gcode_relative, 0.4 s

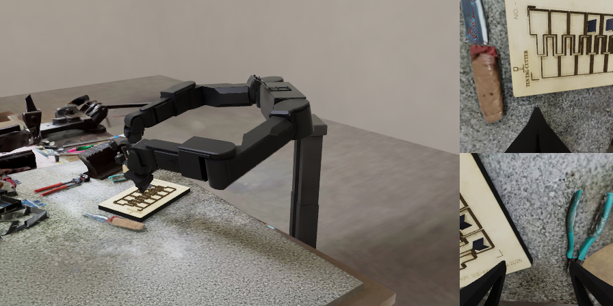R 661 -124 86, 3 9 -100, 49 -87 -6, 72. L 618 188 110, 7 -34 -94, -62 -75 23, 0. Base. Camera 497 1674 775, -11 -93 -34, -99 12 0

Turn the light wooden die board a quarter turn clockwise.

T1 G91 G1 X48.9 Y-17.3 Z-12.9 A-3.1 B2.3 C-1.7 S82.2
T2 G91 G1 X-33.9 Y19.4 Z-0.9 A0.3 B0.0 C-0.5 S0.1
M100 (base) 0.0 0.0 0.2
